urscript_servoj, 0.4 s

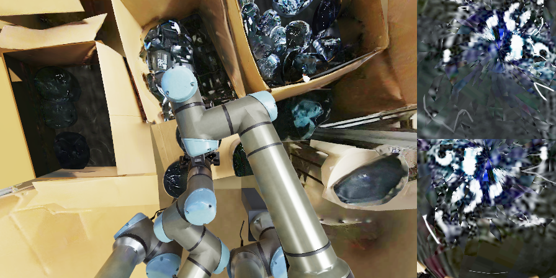R joints 107 -60 86 -107 -89 13, 548 95 420, -17 -3 -98, -9 100 -2, 88. L joints 44 -97 140 -142 -78 130, 395 81 424, 27 3 -96, 9 -100 0, 88. Camera 530 49 1089, -13 -1 -99, -3 -100 1
servoj([1.8727, -1.0430, 1.5015, -1.8666, -1.5610, 0.2271]) # right
rq_move(0) # right
servoj([0.7593, -1.7016, 2.4444, -2.4847, -1.3589, 2.2700]) # left
rq_move(0) # left

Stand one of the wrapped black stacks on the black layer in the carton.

servoj([1.8744, -1.0562, 1.5174, -1.8731, -1.5601, 0.2288]) # right
servoj([0.7511, -1.7004, 2.4608, -2.5188, -1.3405, 2.2645]) # left
